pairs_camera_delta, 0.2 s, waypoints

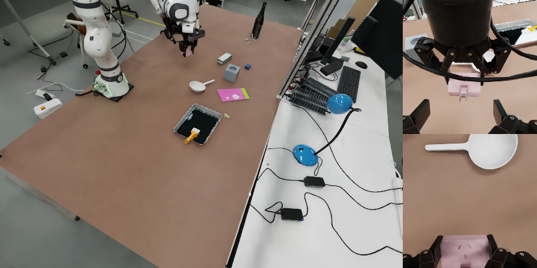R -90 -555 1248, -8 58 81, -74 51 -44, 65. L -141 -632 1235, 50 83 24, -71 55 -45, 87. Camera 867, 7 -57 -82

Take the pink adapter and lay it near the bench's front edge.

R: position x=-2 y=-6 z=-2 rotation rx=+0.1 ry=-0.6 rz=-1.6 grip=-39 | L: position x=+1 y=-1 z=+1 rotation rx=+0.1 ry=-0.2 rz=+0.1
